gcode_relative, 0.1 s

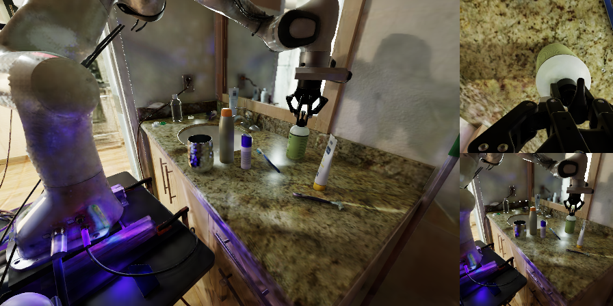R 622 -263 145, 0 0 -100, -50 86 0, 26. Camera -18 -507 327, 66 61 -44, 68 -73 2

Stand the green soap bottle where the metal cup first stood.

G91 G1 X0.0 Y0.0 Z0.0 A0.0 B0.0 C0.0 S5.3
